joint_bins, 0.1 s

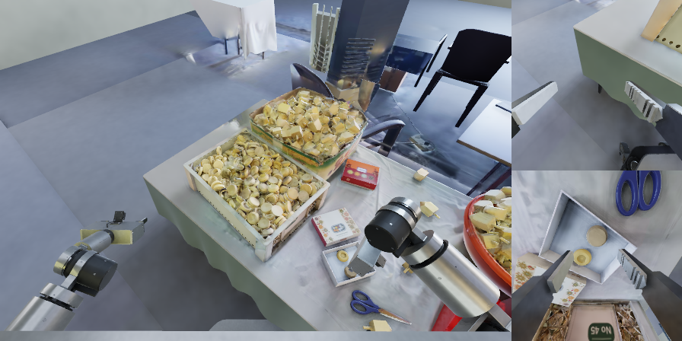R joints 120 -93 50 81 18 -103 -9, 364 -298 81, 2 3 -100, -78 63 0, 51. L joints -80 -92 106 -97 23 43 -24, 507 429 76, 74 2 -67, 0 -100 -2, 78. Torso joints 14. Base. Camera 80 -1 813, 67 1 -75, 0 -100 -1

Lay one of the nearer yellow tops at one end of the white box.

113 140 125 155 131 125 112 183 128 128 128 128 128 128 128 253 128 128 128 128
